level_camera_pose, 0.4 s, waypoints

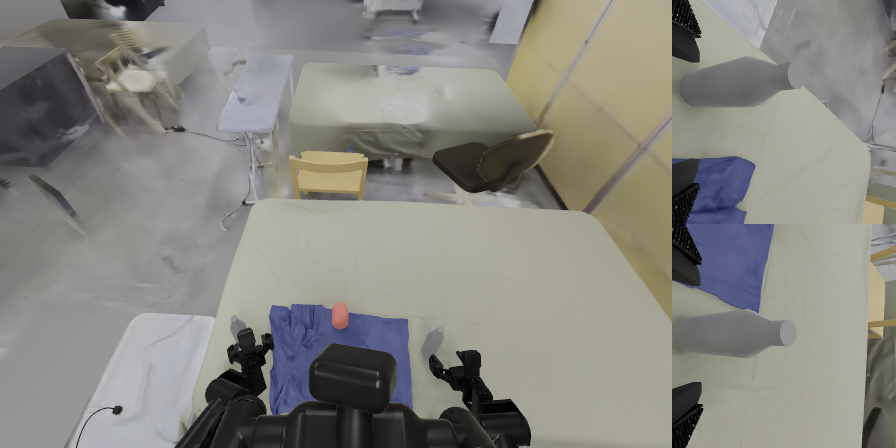R 416 1176 472, -11 54 83, 99 0 14, 82. L -296 1188 521, -30 59 75, 93 1 36, 82. Camera 1339, 2 73 68, 100 -2 0
R604794368489554583599500514082 L426797380470559575593501536082

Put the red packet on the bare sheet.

R604793365488554583599500514082 L441797386476564573595501530082
